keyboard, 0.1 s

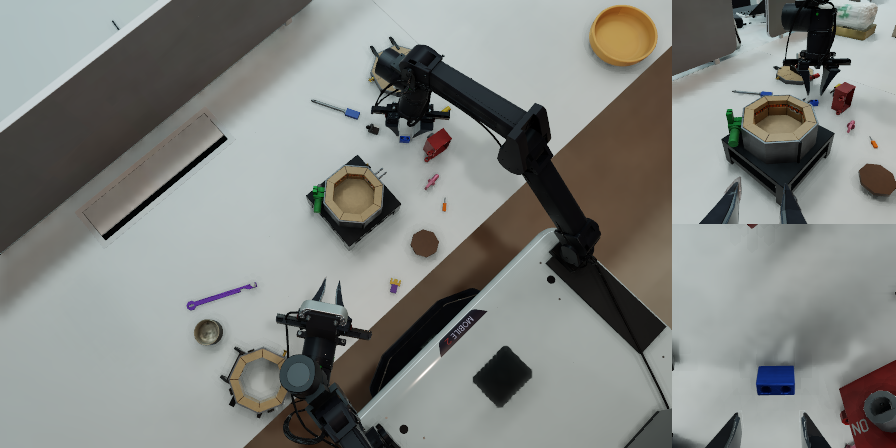R 140 1152 469, -3 98 -21, 100 1 -10, 34. L -28 973 95, 18 21 96, 98 2 -18, 24. Camera 1200, -2 98 22, 100 2 0

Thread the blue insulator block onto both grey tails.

R> d1 f3
